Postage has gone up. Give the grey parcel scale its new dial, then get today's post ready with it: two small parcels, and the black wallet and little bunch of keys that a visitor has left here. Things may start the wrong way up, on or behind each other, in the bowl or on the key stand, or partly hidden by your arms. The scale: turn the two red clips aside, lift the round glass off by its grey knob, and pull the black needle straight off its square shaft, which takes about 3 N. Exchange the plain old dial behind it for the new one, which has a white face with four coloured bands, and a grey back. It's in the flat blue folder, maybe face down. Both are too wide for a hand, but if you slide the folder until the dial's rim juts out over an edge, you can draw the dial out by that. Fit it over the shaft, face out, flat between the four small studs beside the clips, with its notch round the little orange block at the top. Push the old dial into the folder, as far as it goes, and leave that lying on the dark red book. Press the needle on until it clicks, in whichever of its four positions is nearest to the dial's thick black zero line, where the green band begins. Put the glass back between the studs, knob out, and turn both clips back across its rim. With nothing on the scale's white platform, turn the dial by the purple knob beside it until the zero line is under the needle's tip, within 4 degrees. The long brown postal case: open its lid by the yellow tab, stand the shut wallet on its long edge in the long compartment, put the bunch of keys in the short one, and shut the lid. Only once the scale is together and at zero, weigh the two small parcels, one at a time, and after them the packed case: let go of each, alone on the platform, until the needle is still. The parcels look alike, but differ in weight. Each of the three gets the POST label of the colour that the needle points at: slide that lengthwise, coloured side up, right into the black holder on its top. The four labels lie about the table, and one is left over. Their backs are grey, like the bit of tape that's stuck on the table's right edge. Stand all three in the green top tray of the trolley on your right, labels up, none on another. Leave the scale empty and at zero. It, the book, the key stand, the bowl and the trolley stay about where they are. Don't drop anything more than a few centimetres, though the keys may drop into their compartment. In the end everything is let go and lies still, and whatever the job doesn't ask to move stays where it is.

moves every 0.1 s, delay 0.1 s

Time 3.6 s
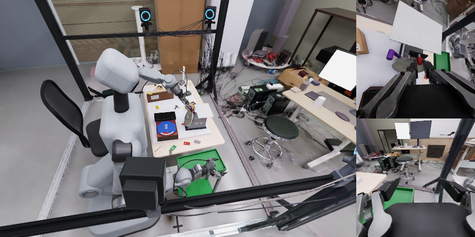C545 R574744385589529536537500407101e420734330 L525723496555582486529465411013e400652540

L500500499536517505490
L500500498536517505490
L500500498532516504490e549483498
L500500498528514504490e545479495
L499500498521511503490
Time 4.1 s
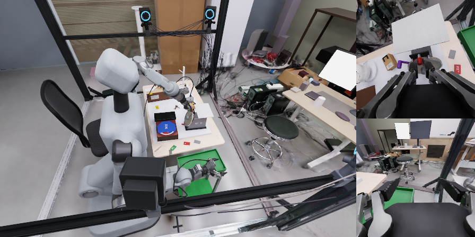C545 R574744385589529536537500407101e420734330 L525723496549584524502526404013e423648542

L500500498515508502490
L500500498508504501514e514489496
L500500499503501500513e506490498
L500500499500501500511
hold
